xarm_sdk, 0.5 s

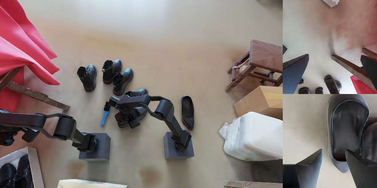R 182 34 107, 2 -11 -99, 90 44 -3, 38. L 68 540 326, 19 17 -97, 50 83 25, 86. Camera -154 -18 1085, 46 -2 -89, -2 -100 1
right.set_servo_cartesian([181.8, 34.1, 107.0, -178.3, 5.9, 116.5])
right.set_gripper_position(378)
left.set_servo_cartesian([67.8, 539.6, 326.3, 165.6, 4.4, 147.8])
left.set_gripper_position(850)

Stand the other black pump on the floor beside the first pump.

right.set_servo_cartesian([175.3, 36.5, 106.2, -177.6, 6.3, 118.7])
right.set_gripper_position(395)
left.set_servo_cartesian([67.8, 539.5, 326.3, 165.7, 4.4, 147.9])
